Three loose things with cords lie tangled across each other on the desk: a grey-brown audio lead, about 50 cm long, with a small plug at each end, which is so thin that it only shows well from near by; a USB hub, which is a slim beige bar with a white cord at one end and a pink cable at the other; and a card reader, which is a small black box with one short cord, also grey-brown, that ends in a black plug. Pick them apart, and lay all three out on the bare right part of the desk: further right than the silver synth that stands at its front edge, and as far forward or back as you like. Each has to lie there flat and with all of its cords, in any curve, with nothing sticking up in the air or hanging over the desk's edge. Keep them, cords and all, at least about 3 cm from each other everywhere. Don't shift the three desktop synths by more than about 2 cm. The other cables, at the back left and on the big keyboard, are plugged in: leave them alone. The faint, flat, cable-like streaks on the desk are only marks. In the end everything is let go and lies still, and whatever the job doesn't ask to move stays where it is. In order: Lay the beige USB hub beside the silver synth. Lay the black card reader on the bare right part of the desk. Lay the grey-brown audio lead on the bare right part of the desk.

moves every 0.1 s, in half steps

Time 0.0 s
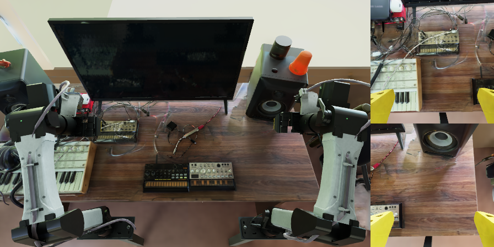C557 R592657348501586551600501495094 L413658351502587549600500497094

R475512512497506504491
R450526521494514505491
R435536531491522509495
R460526523494522507500
R465526523494528505491
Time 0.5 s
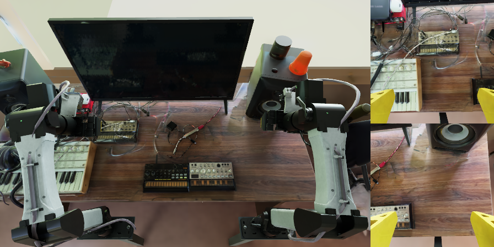C557 R582662352500589546600505491083 L413658351502587549600500497094

R455526526494528505491
R440534533493530508500
R464526526496526506500
R463526524496528506491
R455528526496528506491
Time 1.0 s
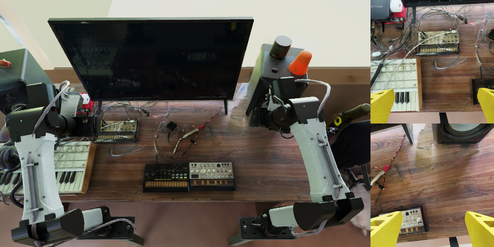C557 R571668356501591540598508480071 L413658351502587549600500497094

R438536533494530507495
R459526526495526504500
R460524528498526505491
R453520531501528506491
R437526536499528507495
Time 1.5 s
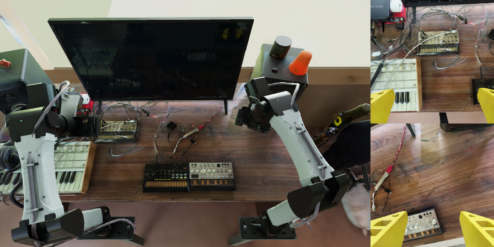C557 R560678360503595532594508468060 L413658351502587549600500497094

R455514530501524506500
R454510535503524507491
R448508540506526508491
R433518545502526510495
R452514534503522505500
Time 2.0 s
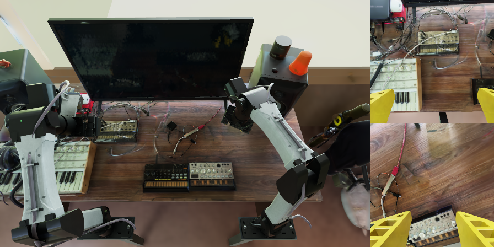C557 R549686365503597526589509456051 L413658351502587549600500497094

R452514534503524507491
R445512537504524509491
R432522543502526510495
R449518533502520508500
R448520531502522508494
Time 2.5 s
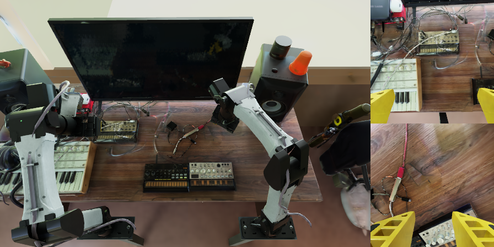C557 R540693370504598521583509445041 L413658351502587549600500497094

R442518536501524511494
R426528539500524513500
R444522526498518510500
R445526524498520510500
R439524531499522512500
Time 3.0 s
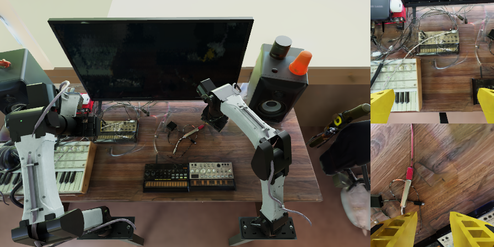C557 R531700375503598518577509437037 L413658351502587549600500497094

R428536534497524512500
R444528522496518511500
R447534518496518511500
R442532523497522512500
R436538528497522512500
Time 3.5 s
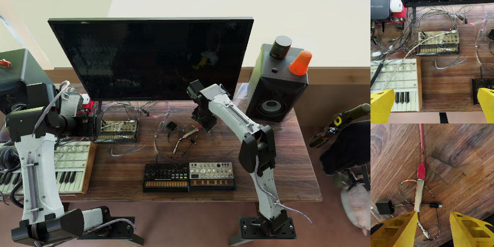C557 R521708380500599514568510428037 L413658351502587549600500497094

R447536518495518509500
R457534511495516509500
R464526513498514510500
R468522513500514509500
R468522513500512509500
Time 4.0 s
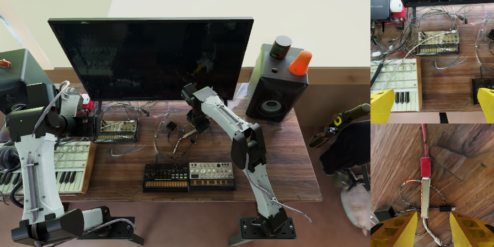C557 R515717382498600509560509421037 L413658351502587549600500497094

R470518512501510506500
R472514511501508506500
R472510511503506505500
R475510512503506507500
R475510512503506507500
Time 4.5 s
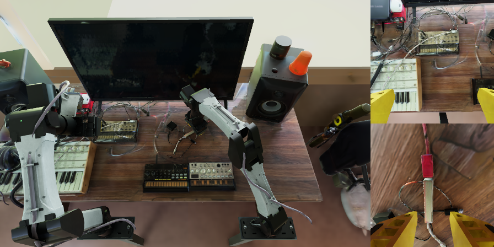C557 R513721383496600508557509418037 L413658351502587549600500497094

R476512509501506506500
R480510505
R481506507
R481498507
R482494509
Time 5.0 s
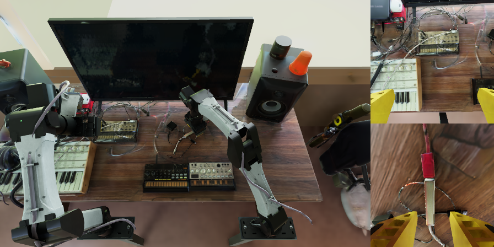C557 R512723383495600507555508417037 L413658351502587549600500497094

R483496506
R485498505
R488500503
R491500504
R495500503
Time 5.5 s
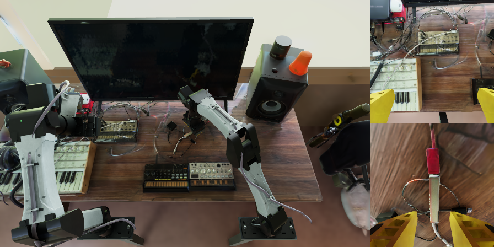C557 R510723383494600508555510417037 L413658351502587549600500497094

hold
hold
hold
R500512500496500497500
R500524500493500494500
R503534496489502492500
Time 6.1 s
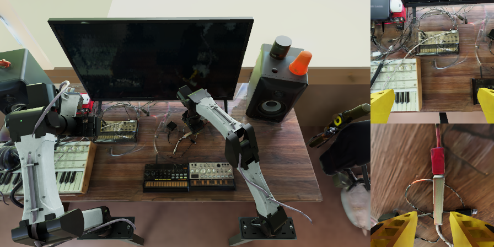C557 R509723385494599508554510417037 L413658351502587549600500497094

R504536494489502492500
R505528496490502494500
R503514496494500496500
R504510498496500497500
R503512496496502495500
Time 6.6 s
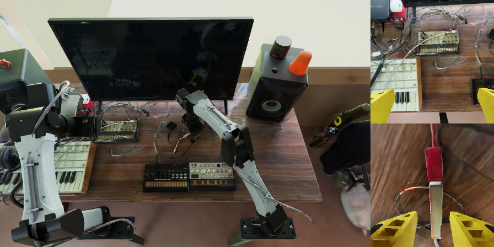C557 R509729384497600503554504416037 L413658351502587549600500497094

R505516496493502494500
R505522496493502494500
R505518496494500496500
R505510496
R505502496
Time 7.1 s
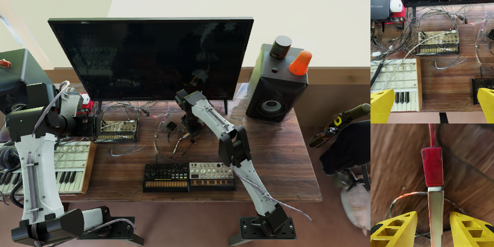C557 R509732384499600500554500416037 L413658351502587549600500497094

R505500496
R505500496
R505500496
R505500496
hold
hold
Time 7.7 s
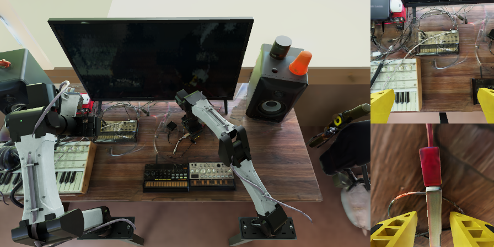C557 R509732384500600499554499416037 L413658351502587549600500497094

R504500498499500498463
R504500498499500498463
R502500499499500498487
R501500502500500500487
R499500503502500499487
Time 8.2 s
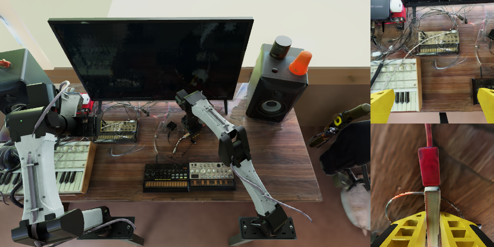C557 R510732383500600498554498416013 L413658351502587549600500497094

hold
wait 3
R504460485509498505490
R507420468519494511490
R525384446515482508490
R540356435509472505490
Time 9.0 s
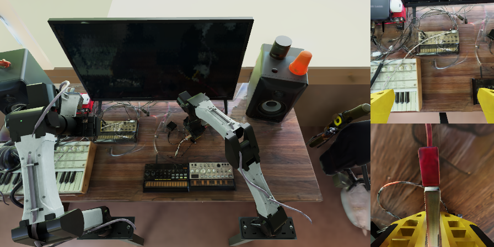C557 R511728379499600501555502416013 L413658351502587549600500497094

R558358440508464503490
R577380437506458499490
R585416442504460498490
R592440450504464498490
R595454458502468499490
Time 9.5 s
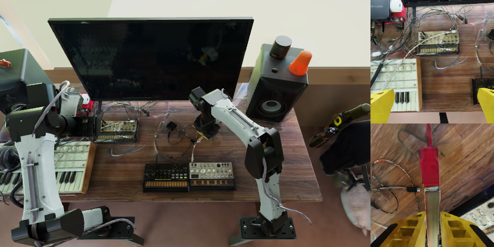C557 R525708366498600502573502432013 L413658351502587549600500497094

R594464460502470499490
R590470462504468498490
R590476462504468500490
R590486462504468500490
R591496464504468500490
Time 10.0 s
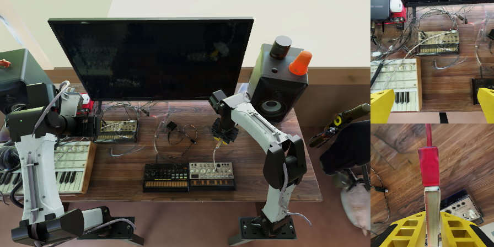C557 R541706358499600500584500445013 L413658351502587549600500497094

R589504463504468500490
R585516464502466499490
R583524465502466499490
R580530467502466499490
R573540468502466499490
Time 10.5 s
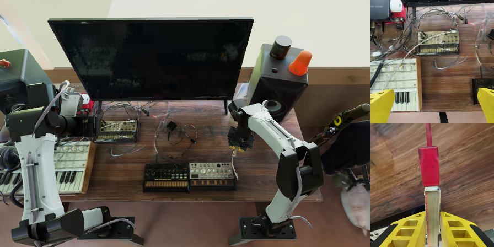C557 R557713353500600498592500460014 L413658351502587549600500497094

R566548471502466499490
R557550471502468499490
R542532476502474499490
R531526481502480499490
R524524489504482500490
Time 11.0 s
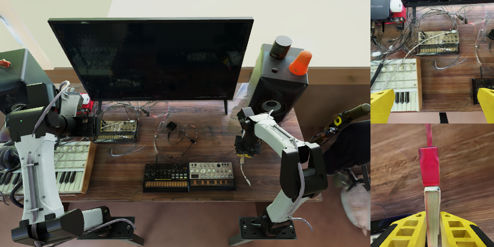C557 R564724350500600498597500475014 L413658351502587549600500497094

R523528487503486501490
R522526485500488500490
R519524484500490500490
R516518486500494500490
R515518484
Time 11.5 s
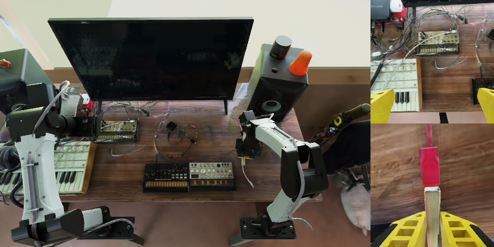C557 R566728350499600499598501481014 L413658351502587549600500497094

R514520487
R516524486
R515526484
R514526482
R514518482
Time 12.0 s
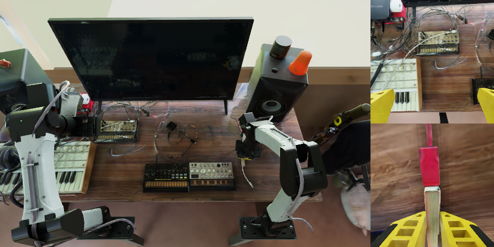C557 R566731350499600500598501482014 L413658351502587549600500497094

R513512485
R513510485
R514508487
R514508487
R511508486
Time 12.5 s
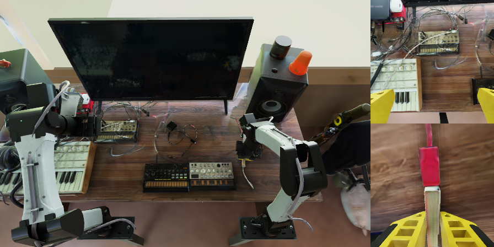C557 R567732349499600499598501482014 L413658351502587549600500497094

R508506489
R504502494
R503500496
R503498496
R503498496
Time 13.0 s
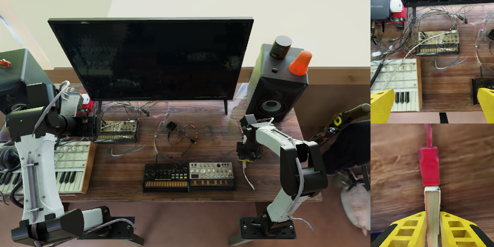C557 R567732348499600499598501482014 L413658351502587549600500497094

R503498496
hold
hold
hold
hold
R500500500500500500523
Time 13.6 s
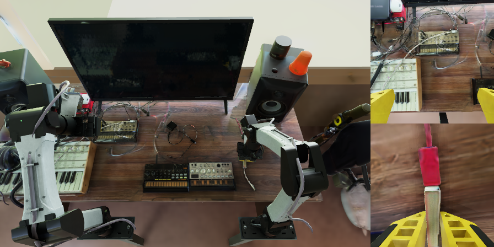C557 R568732348499600499598501482016 L413658351502587549600500497094

R500500500500500500523
R498498501500500500518
R497498504
R498498505
R498498505
R497498504
R497498504
R498498505
R497498504
R498498505
R498498505
R498498505
R498498505
R498498505
R498498505
hold
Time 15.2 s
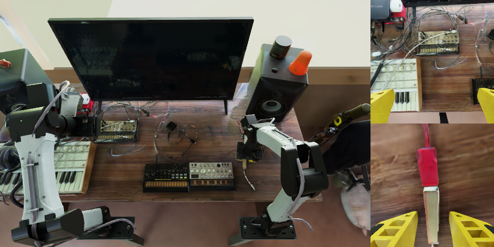C557 R568732348499600499598501482036 L413658351502587549600500497094

hold
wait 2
R486462507512498501500
R472420515524494504500
R444398535529482504506
R419394554531470505506
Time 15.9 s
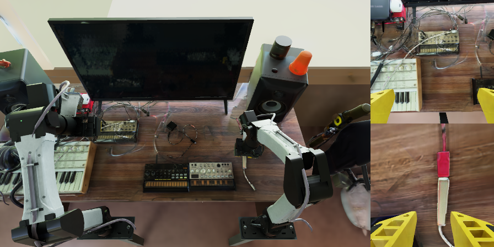C557 R565724350498600505599502485039 L413658351502587549600500497094

R413426554524468504508
R419452540516468501506
R429468533511470499500
R428482536508470498505
R427488537507470497505
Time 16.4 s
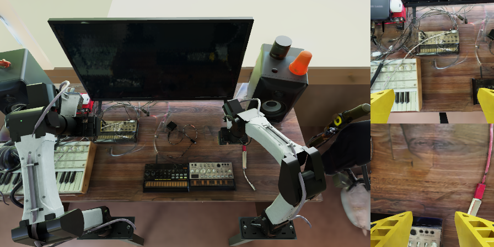C557 R546711362493598519600506506050 L413658351502587549600500497094

R424488536510468498500
R424492536510468498506
R423494538512468497506
R422496541512468497500
R422500541512466497505
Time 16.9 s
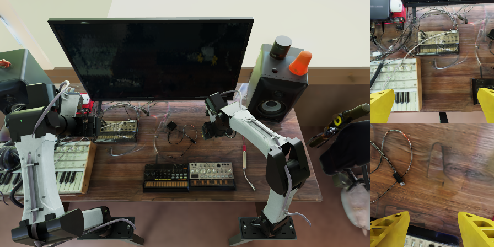C557 R530709370489597524597505524057 L413658351502587549600500497094

R420500542513466499505
R420502542513466499500
R419506540512466497505
R418508541514466496505
R418510541514466496500
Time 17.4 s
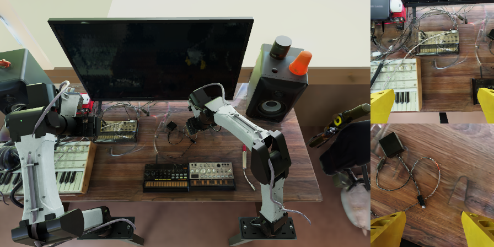C557 R514709379484594529591502542065 L413658351502587549600500497094

R418514541514466498500
R419516540514466498500
R419518538512466497500
R419524538512464497500
R420528536512464497500
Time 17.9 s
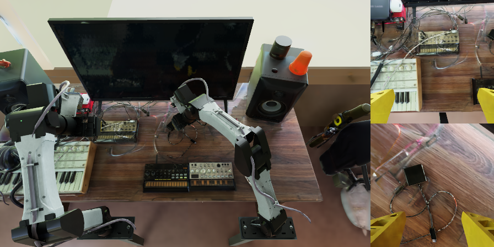C557 R498711389478591535582498557065 L413658351502587549600500497094

R427532528509466496500
R444526517507472497500
R453530509505476497500
R460530508505478497500
R461532507506478499500
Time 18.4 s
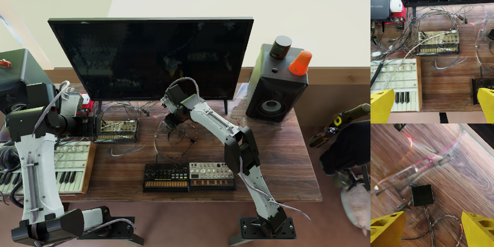C557 R490714394475590536575494566065 L413658351502587549600500497094

R464534504504480498500
R470530501502482499500
R470526501502482499500
R471524498503484501500
R468522497503484501500
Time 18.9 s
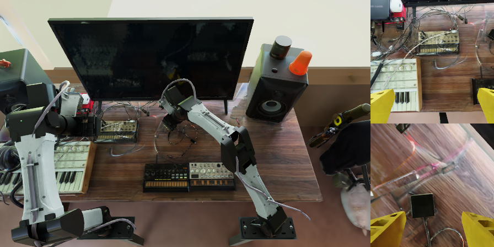C557 R487718396474589538570490571065 L413658351502587549600500497094

R469524495500484500500
R471526496498484501500
R477524493498486501500
R481518491498490501500
R482514491498490501500
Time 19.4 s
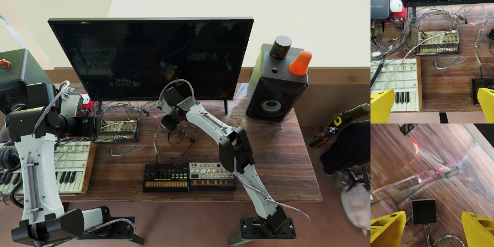C557 R485720397473588538568490573065 L413658351502587549600500497094

R482512491498492501500
R482512491498492501500
R482514491498492501500
R484514490498492501500
R490510494498494501500
R496504497
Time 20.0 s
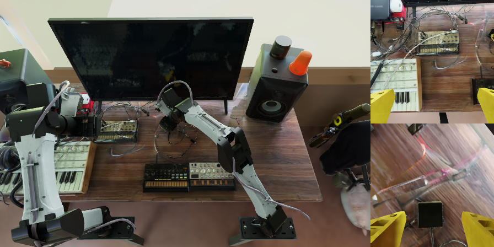C557 R483721396471589536565490575065 L413658351502587549600500497094

hold
hold
hold
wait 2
R502512499496502497500
R502526499493502494500
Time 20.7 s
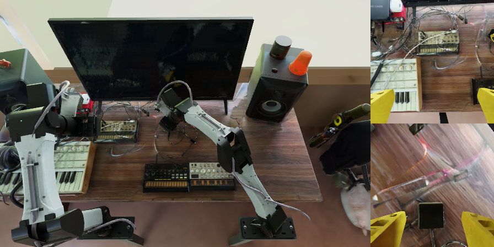C557 R482722396471589536565491576065 L413658351502587549600500497094

R503538496490502494500
R504540494490502494500
R504530494492502493500
R501514497496500495500
R499508498497502499500
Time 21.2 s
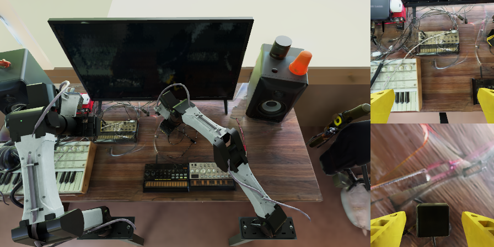C557 R483729395475592530564492576065 L413658351502587549600500497094

R499510498496502497500
R500514496494502496500
R500520496494502496500
R499520494494502496500
R500512496
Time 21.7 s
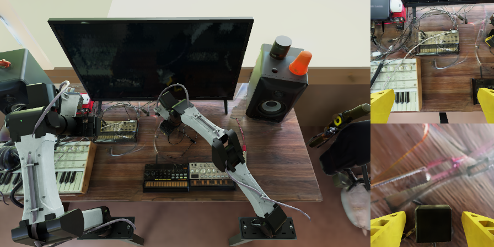C557 R483731395477593528564493577065 L413658351502587549600500497094

R500506496
R500506496
R501506493
R501506493
R501506493
R501506493
R502506495
R502506495
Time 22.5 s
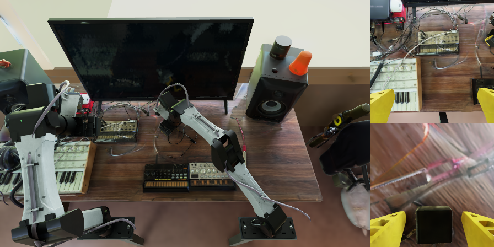C557 R483731395477593528564493576065 L413658351502587549600500497094

R502504495
R503506496
R503504496
R503504496
R503504496
R501504497
R501504497
R501504497
R501504497
R501504497
R501504497500498500460
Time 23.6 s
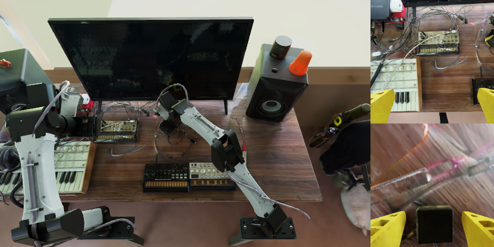C557 R482731394476593527565494576055 L413658351502587549600500497094

R501504497500498500460
R506502504503500496460
R511502510503502496463
R511502510503502496463
R511500510503502496463
R511500508
R508500507
R507500506
R506500504
R506500504
R506502504
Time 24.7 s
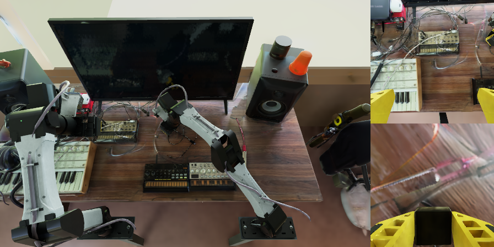C557 R481732393476593526564495577038 L413658351502587549600500497094

R506502504
R506502504
R506502504
R504502505
R504502503
R504502503
R504502503
R504502503
R504502503
R504502503
R504502503
R513458499509500505490
R523416492517498512490
R546384476515494508490
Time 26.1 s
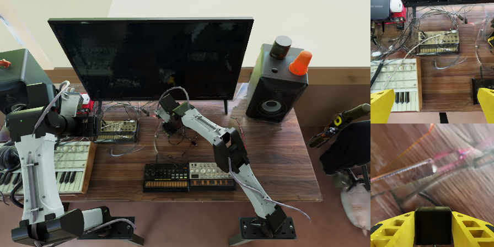C557 R484731392477593529564493576038 L413658351502587549600500497094

R556354469511490510490
R530358493515492517490
R536356487514490520490
R554370468510486517490
R562386458507486514490
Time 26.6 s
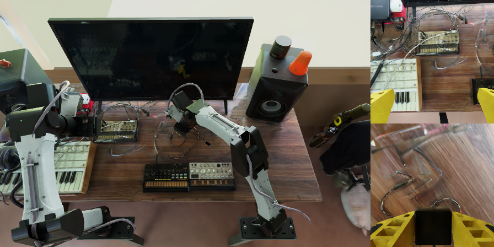C557 R500717383480594528561489579038 L413658351502587549600500497094

R554390464509484518490
R546398465508484521490
R544410462507484519490
R546418461507484519490
R547422458507484519490
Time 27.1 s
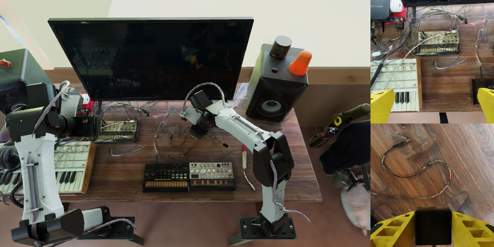C557 R516709374480594527556489582038 L413658351502587549600500497094

R547424458508484521490
R547428458508484521490
R547434458507484519490
R547438458507484519490
R548444456507482519490
